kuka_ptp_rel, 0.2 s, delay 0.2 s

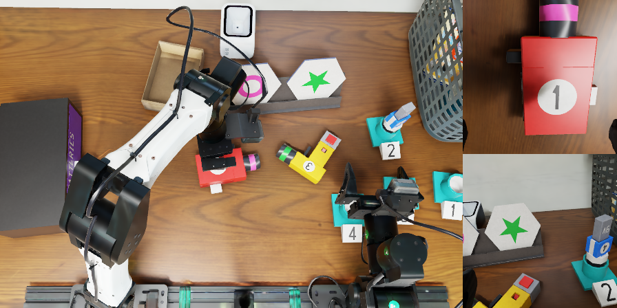R joints -1 1 0 -5 2 4, 243 -256 182, 100 -4 -8, -4 -100 -4, 98. L joints -30 112 89 -65 7 50, 319 49 105, -2 -11 -99, -99 -16 4, 95. Camera 26 34 900, 33 -2 -94, 0 -100 2

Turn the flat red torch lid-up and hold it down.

L: PTP_REL {A1 -0.48, A2 0.14, A3 -1.05, A4 0.67, A5 -0.48, A6 -0.62}
L: GRIP(95.7)
